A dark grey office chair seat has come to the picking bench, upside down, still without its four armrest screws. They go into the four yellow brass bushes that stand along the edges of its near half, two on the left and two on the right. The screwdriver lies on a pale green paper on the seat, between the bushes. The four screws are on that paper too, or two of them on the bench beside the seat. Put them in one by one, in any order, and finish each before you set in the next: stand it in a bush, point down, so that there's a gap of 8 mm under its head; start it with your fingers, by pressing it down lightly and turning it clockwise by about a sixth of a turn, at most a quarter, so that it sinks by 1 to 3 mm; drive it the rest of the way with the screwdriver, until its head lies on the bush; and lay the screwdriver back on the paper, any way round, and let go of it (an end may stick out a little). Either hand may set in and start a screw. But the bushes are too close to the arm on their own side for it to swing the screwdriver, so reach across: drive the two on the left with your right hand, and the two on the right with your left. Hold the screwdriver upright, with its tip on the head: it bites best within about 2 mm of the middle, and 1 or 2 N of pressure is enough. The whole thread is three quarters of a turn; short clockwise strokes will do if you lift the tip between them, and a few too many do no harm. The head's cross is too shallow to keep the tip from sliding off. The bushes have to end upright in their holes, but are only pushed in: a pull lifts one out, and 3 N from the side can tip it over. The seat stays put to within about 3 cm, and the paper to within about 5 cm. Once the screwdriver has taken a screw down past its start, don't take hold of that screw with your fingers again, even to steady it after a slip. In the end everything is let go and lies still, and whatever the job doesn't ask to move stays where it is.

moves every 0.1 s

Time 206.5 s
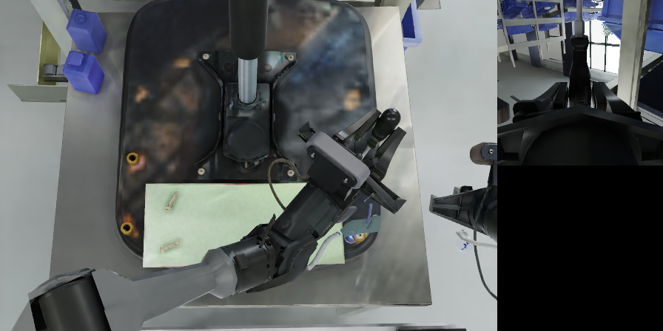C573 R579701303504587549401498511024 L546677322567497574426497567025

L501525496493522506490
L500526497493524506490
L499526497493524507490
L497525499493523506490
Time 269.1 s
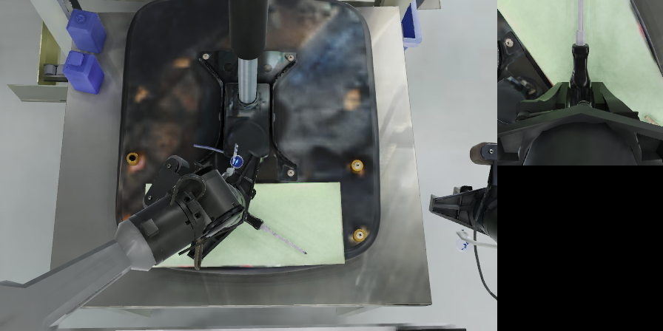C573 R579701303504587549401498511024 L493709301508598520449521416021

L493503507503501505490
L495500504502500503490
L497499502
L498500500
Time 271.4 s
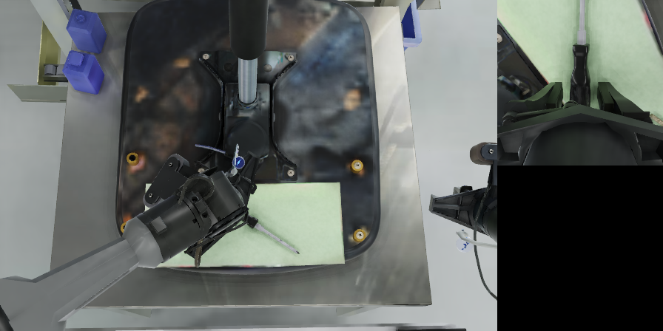C573 R579701303504587549401498511024 L492712302503598521448520417037

L500478500
L500471500503505498500
L498469498506510498500
L495475497507516499487
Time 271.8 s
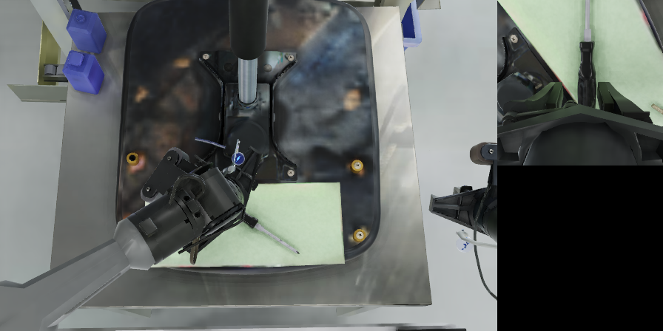C573 R579701303504587549401498511024 L492706303507597524443524421034

L494480497507519501487
L492487496506522503492
L491490496505522504500
L491492497505523503500
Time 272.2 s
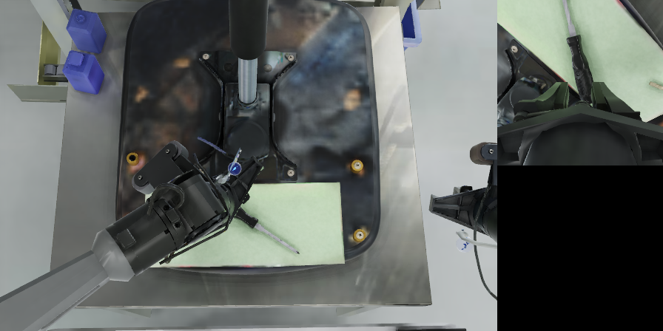C573 R579701303504587549401498511024 L490702301510596526426525438024

L492492497505522502500
L493493497504522502500
L494493497504522501500
L494494497504523501500
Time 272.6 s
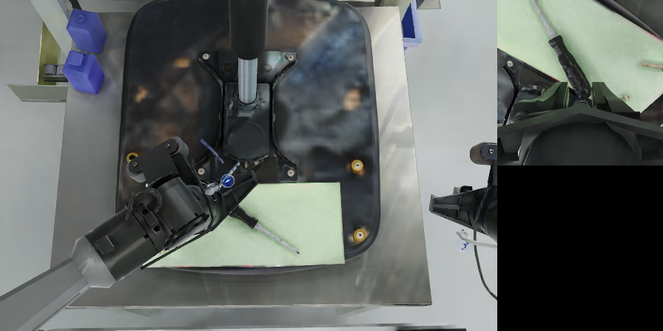C573 R579701303504587549401498511024 L486701299513596526412523458024

L494495497505523501500
L494496497505523501500
L494497497504522500500
L494497497504522500500
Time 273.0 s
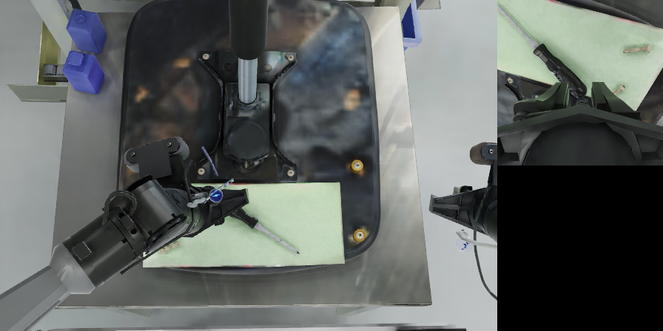C573 R579701303504587549401498511024 L483701298517596524404521482024

L494497496504522500500
L494498496505522500500
L494498496505522500500
L495499496505522499500
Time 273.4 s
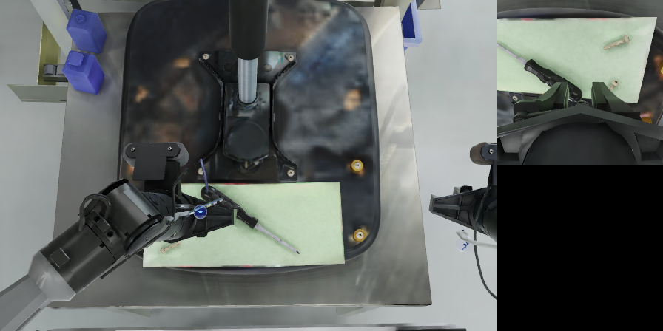C573 R579701303504587549401498511024 L479701296520595522402519507024

L495499496505522499500
L496500496505522499500
L496500496505522499500
L497500496505522499500
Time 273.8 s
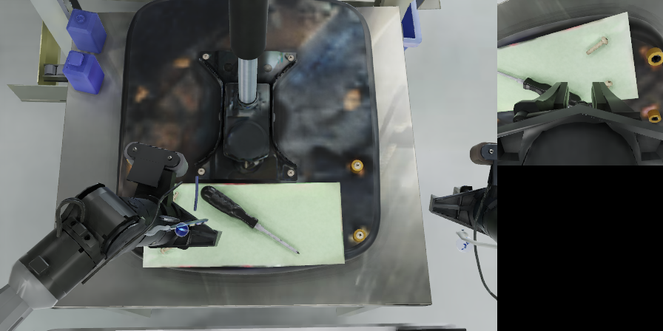C573 R579701303504587549401498511024 L475702293524595520407517532024

L497500496505522499500
L497501496505522499500
L497501496505521499500
L498502495505521499500
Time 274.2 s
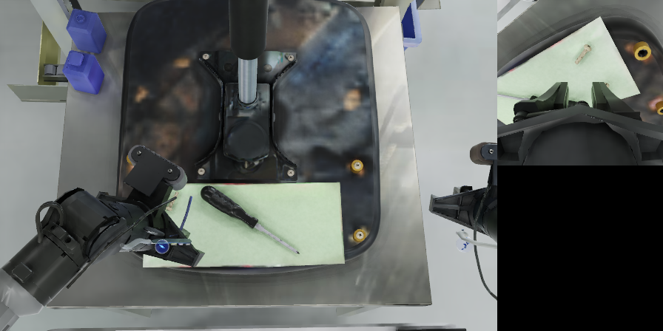C573 R579701303504587549401498511024 L472703291527595518417513554024

L498502495505521499500
L499502495505521499500
L500503495505521500500
L500503495505521500500
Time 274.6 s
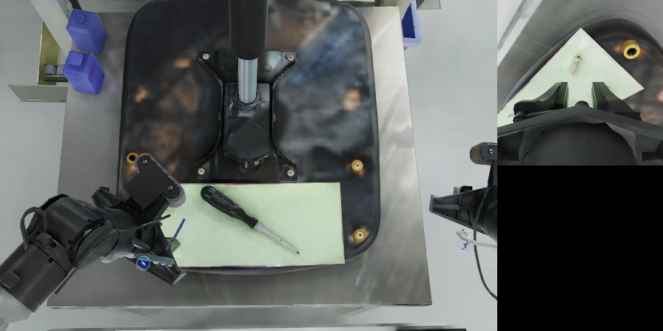C573 R579701303504587549401498511024 L469704289529594516433508574024

L500504494505521500500
L501504494505521500500
L502504494505521500500
L504505497504514500500
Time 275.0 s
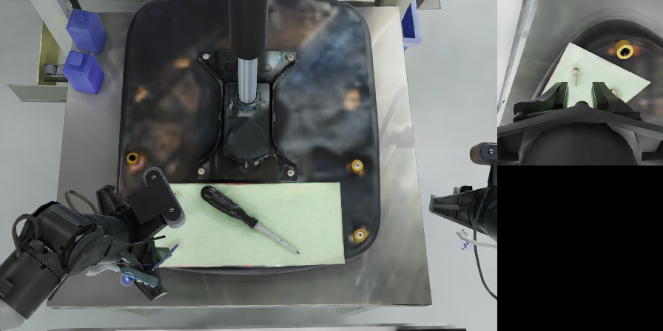C573 R579701303504587549401498511024 L467706287529595515453501588024

L505506498502508499500
L506507500500503498500
L507508501500503497500
L507507501500502497500
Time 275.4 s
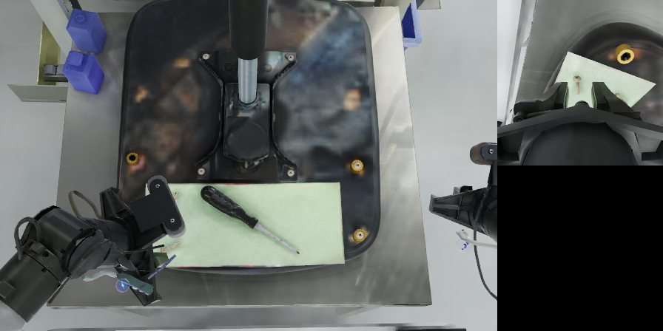C573 R579701303504587549401498511024 L466708286529595514459499591024

L508504501500501497500
L508501502500499497500
L508499502500499497500
L508499502499499497500
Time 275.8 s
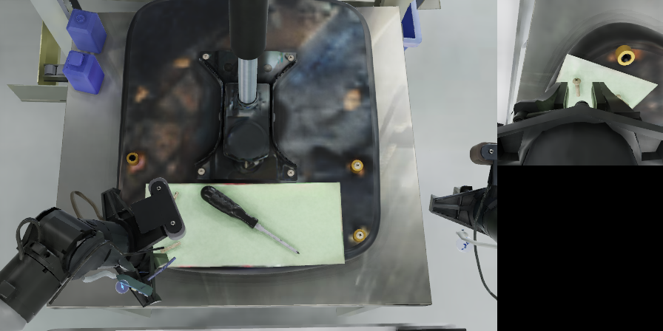C573 R579701303504587549401498511024 L466709286529595514460499592024

L507500502499499497500
L507500502499499497500
L505500502
L503501501
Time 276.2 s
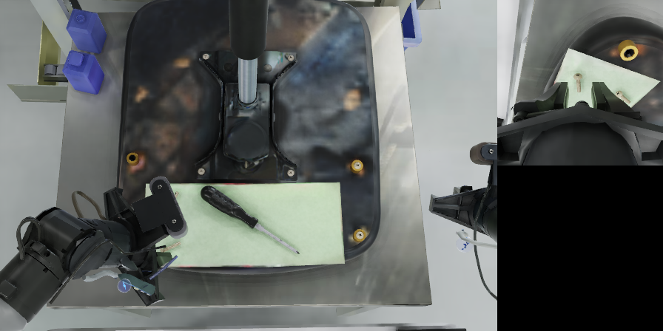C573 R579701303504587549401498511024 L468709286531594514459500591024

hold
hold
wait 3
L501503500
L501507500
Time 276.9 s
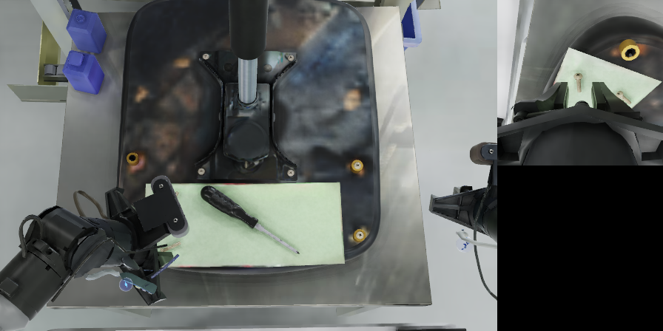C573 R579701303504587549401498511024 L468709286532594514459500591024

L501510500
L500510499
L500510499
L500510499
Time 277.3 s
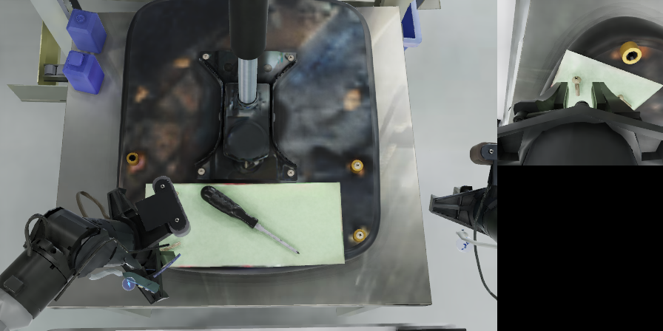C573 R579701303504587549401498511024 L469712287532594515458500591024

L499508498
L499507498
L499507498
L499505498500500500495
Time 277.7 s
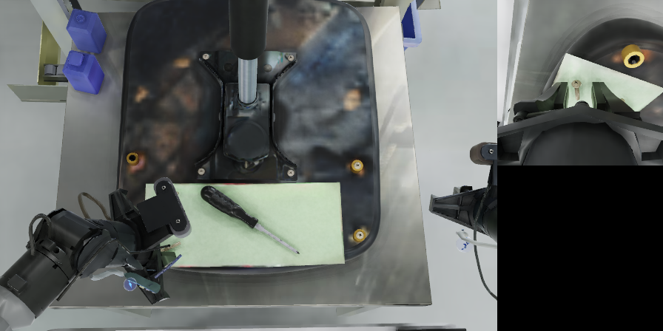C573 R579701303504587549401498511024 L469713287532594515458500591023

L499504498500500500495
L499503498500500501494
L499502498500500501494
L499502498499500501494
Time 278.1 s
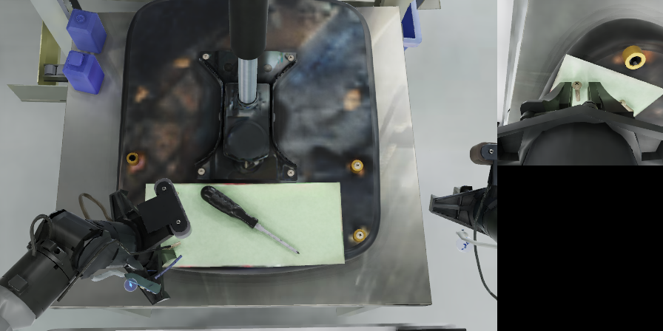C573 R579701303504587549401498511024 L469714287532594515458500591015

L499502498500500501494
L499501499500500501495
L499501499500500500495
L499500500500500500495
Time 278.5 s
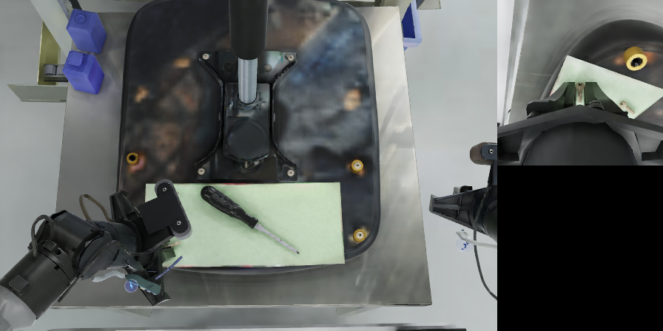C573 R579701303504587549401498511024 L469714286532594514458500591008

L499500500500500500495
L499500500500500500495
L499500500500500500495
L500500500500500500507
L499500500
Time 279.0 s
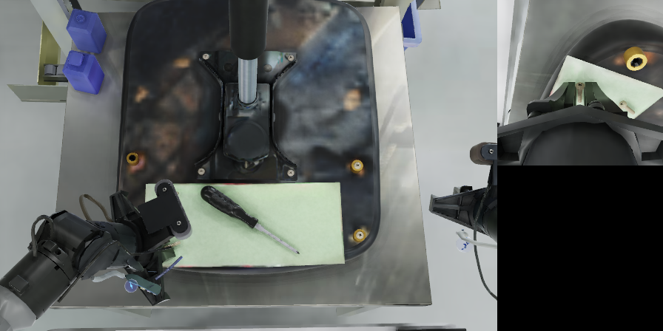C573 R579701303504587549401498511024 L469714286532594514458500591007

L500500500
hold
L500490499
L500479500499499500500
L500477501496493497500
L500480502493486495500
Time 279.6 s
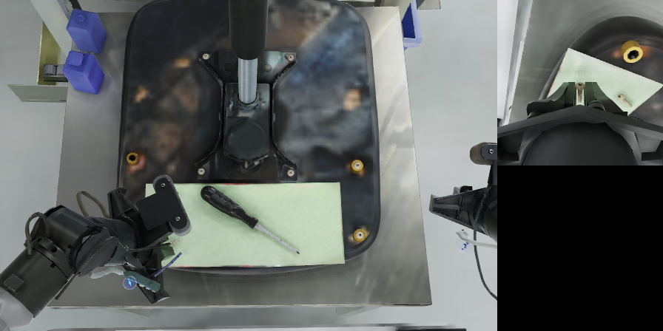C573 R579701303504587549401498511024 L469710287532594513456502590008

L499486503491482493500
L501488503489480491500
L502489503489480491500
L503489503489480491500
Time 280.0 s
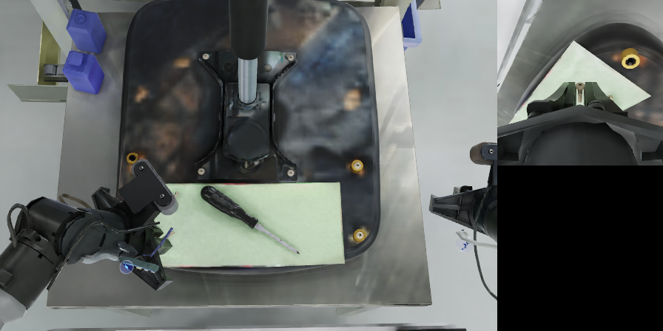C573 R579701303504587549401498511024 L468708288536592512438514577008

L503491503488480491500
L503491504487481491500
L504492504487481491500
L504492504487481491500
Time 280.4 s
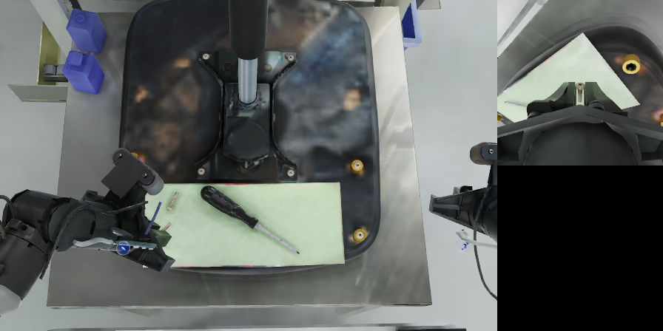C573 R579701303504587549401498511024 L467706291541590511424527560008

L504492504487481490500
L504492505487481490500
L504492505487481490500
L505492505486481490500
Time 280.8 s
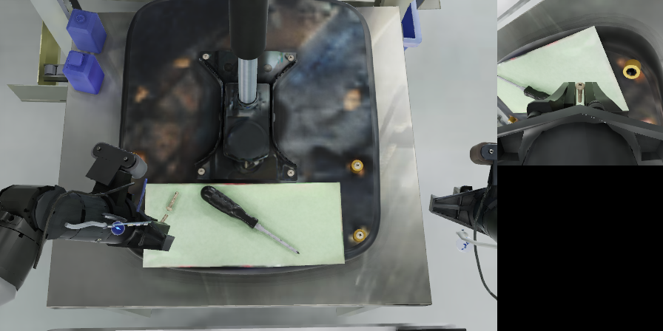C573 R579701303504587549401498511024 L467705293546588511416539538008

L505491505486481489500
L505491505486481489500
L505491505486482489500
L505491505486482488500
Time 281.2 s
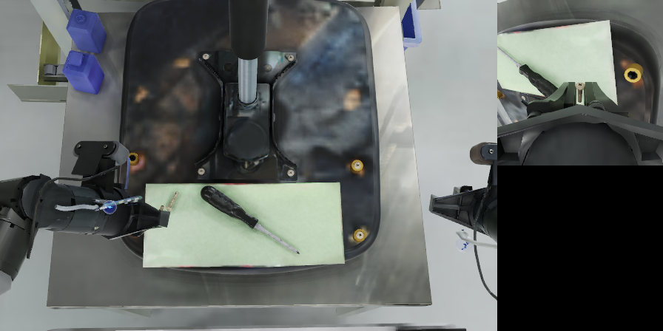C573 R579701303504587549401498511024 L466704296552585512415550514008

L505491505486482488500
L505490505486482488500
L505491505486483488500
L505491505486483487500
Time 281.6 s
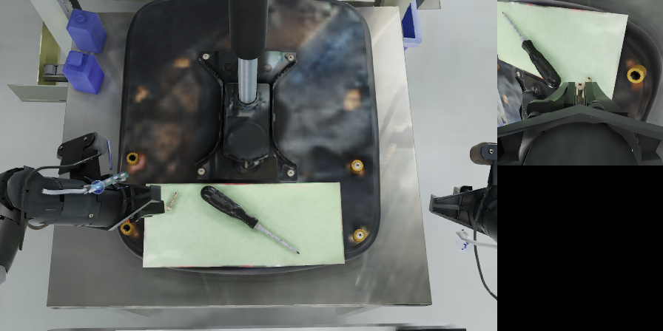C573 R579701303504587549401498511024 L465703299556581515419558490008

L505491505486483487500
L505491505485483487500
L505492504485483486500
L505492504485483486500
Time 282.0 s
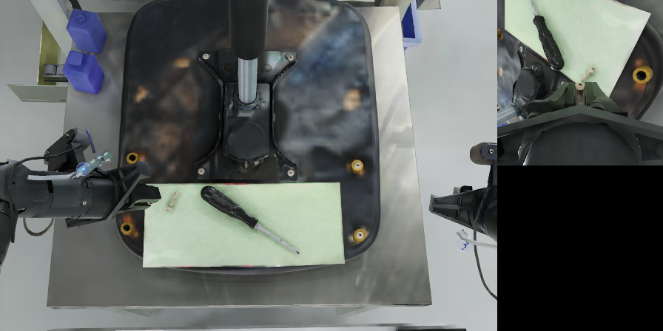C573 R579701303504587549401498511024 L464702303561577518430563467008

L505492504485483486500
L505491504485483485500
L505491505485483485500
L504491506485483485500
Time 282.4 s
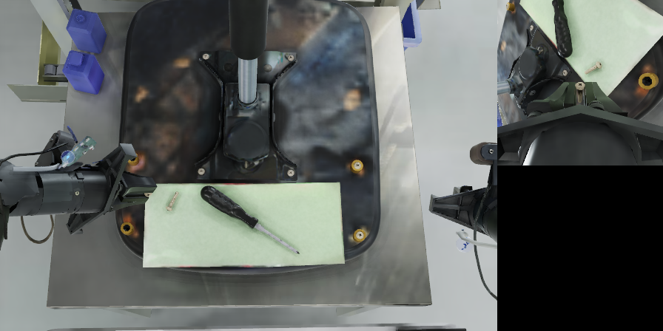C573 R579701303504587549401498511024 L463701306565573522445565447008

L504491506486484485500
L504491507486484484500
L504491507486484484500
L504491507486483484500
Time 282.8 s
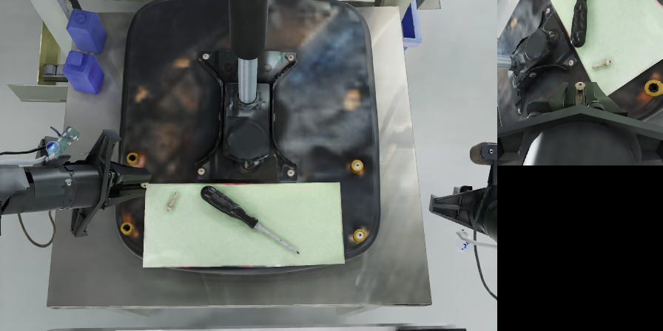C573 R579701303504587549401498511024 L461701309568569526464562430008

L504490508486483484500
L503490508487483483500
L503490508487483483500
L503490508487483483500
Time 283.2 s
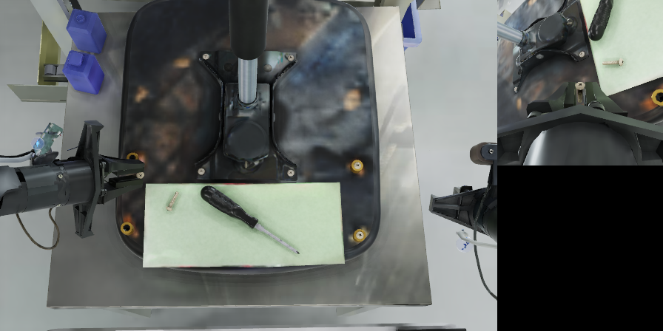C573 R579701303504587549401498511024 L459700312569564533487556418008

L503490508487484482500
L503490508487484482500
L503490508487484482500
L503490508487484481500
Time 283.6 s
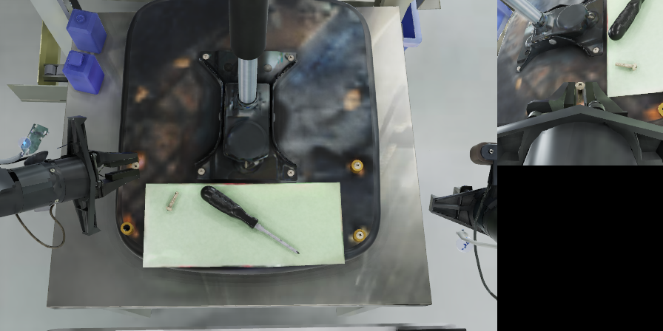C573 R579701303504587549401498511024 L457700315570560539510546412008

L502490508487485481500
L502490508487485480500
L502490507487485480500
L503490507487485480500
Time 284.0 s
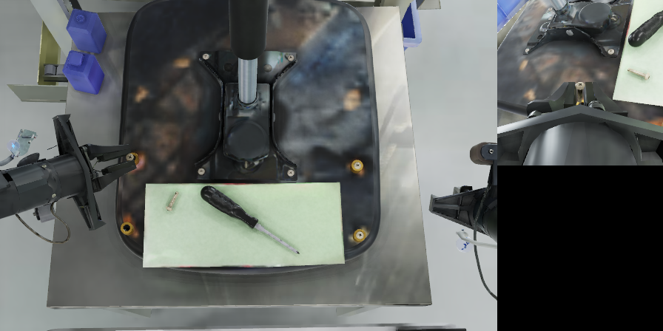C573 R579701303504587549401498511024 L455701318569557544529534411008

L503490507488486480500
L503490506488486479500
L504490505488486478500
L504490505487487478500
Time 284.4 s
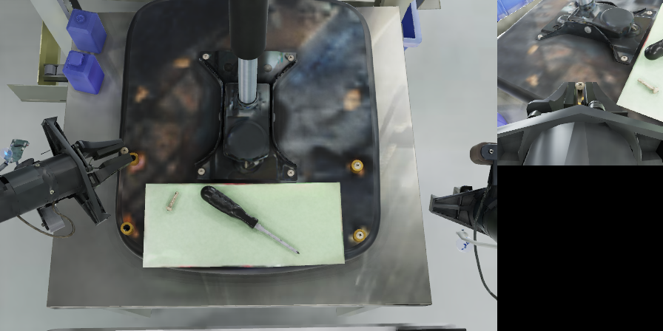C573 R579701303504587549401498511024 L453702321568552551551516416008

L506491503490491481500
L507493502494494484500
L508495500496497486500
L509494500497498487500
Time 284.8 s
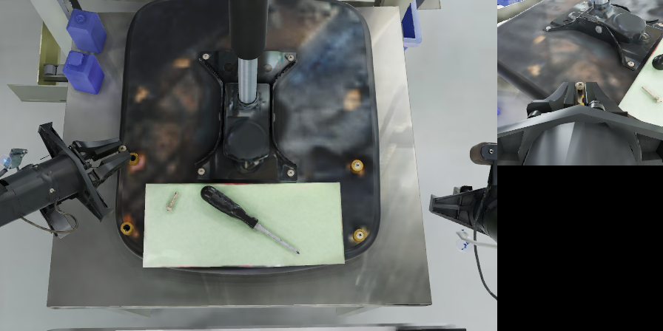C573 R579701303504587549401498511024 L452704322567551554561504421008

L510491499499500489500
L510488499501502491500
L510486498501503491500
L510486498501503491500
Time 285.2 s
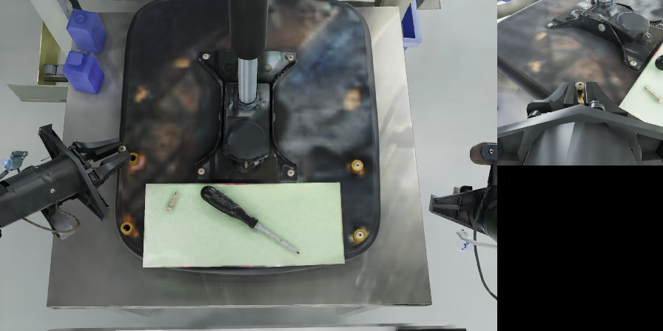C573 R579701303504587549401498511024 L452705322567550555562503422008

L511485498501503491500
L512485497501503491500
L511486496501503492500
L509489496501503494500
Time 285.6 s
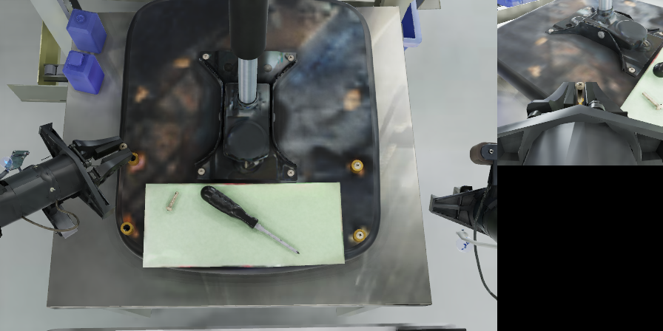C573 R579701303504587549401498511024 L453703322569547555562500422008

L507492497501503496500
L504495498500502498500
L502497499
hold
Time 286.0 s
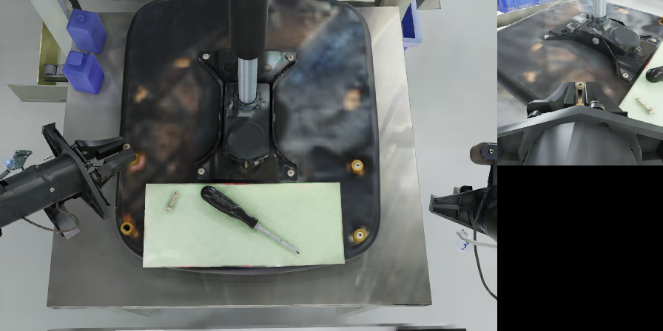C573 R579701303504587549401498511024 L454702322571545554561499421008

hold
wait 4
L500504499
L500507499
L500509499
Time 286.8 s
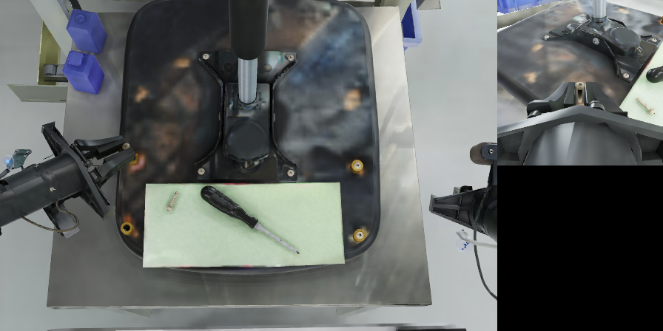C573 R579701303504587549401498511024 L454702322571545554560500420008

L500509499
L500510499
L499510499
L499510499
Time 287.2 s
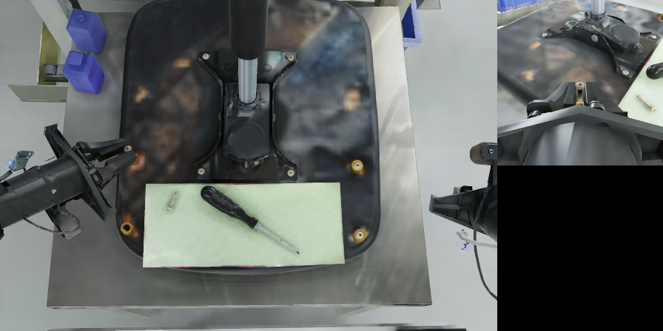C573 R579701303504587549401498511024 L454704321572545553560500420008

L499510499
L499508500
L499507500
L498505500
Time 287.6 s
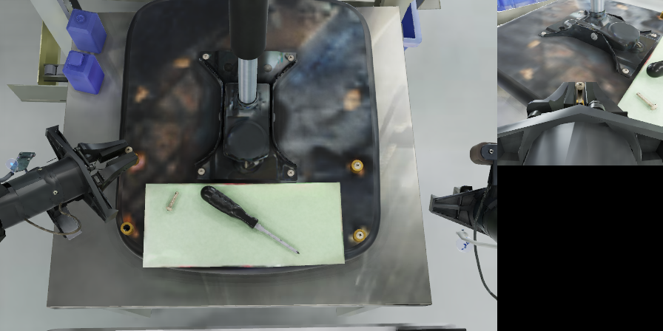C573 R579701303504587549401498511024 L454705321572545553560500420008

L498505500
L498505500
L499505499
L499505500
L499503500
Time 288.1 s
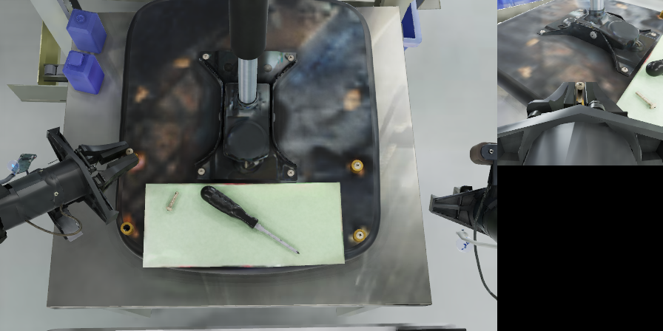C573 R579701303504587549401498511024 L455706321572545553560499420008

L499502501
hold
hold
hold
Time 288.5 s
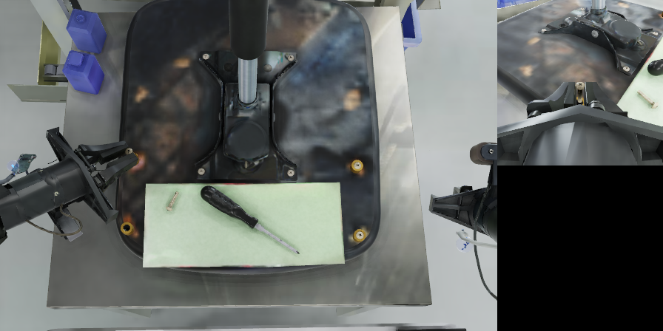C573 R579701303504587549401498511024 L454706321572545553560499420008

hold
L499500500
L499501501
hold
L500501500
L500503500
L500504500
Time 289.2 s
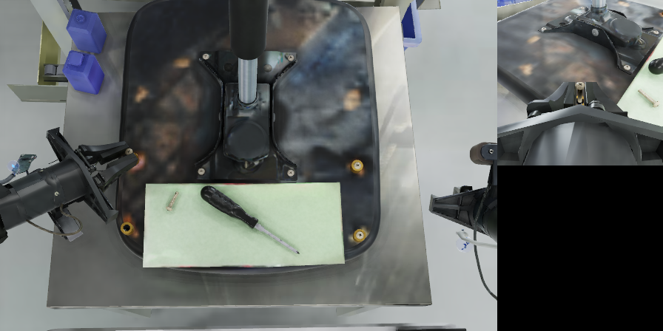C573 R579701303504587549401498511024 L454707321572545553560499420008

L500505500
L499504500
L500503500
hold
